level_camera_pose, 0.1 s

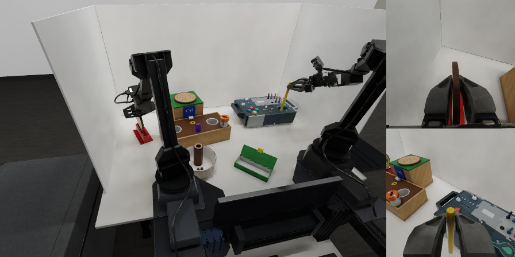R 476 377 867, -73 40 56, 61 0 79, 11. L -289 502 835, -43 51 74, 86 -1 50, 9. Camera 664, 0 59 81, 100 0 0
R619594467427540556561500579011 L428626459457551574586499550009

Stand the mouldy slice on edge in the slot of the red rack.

R619594467427540556561500579000 L428627458457551574586498551000
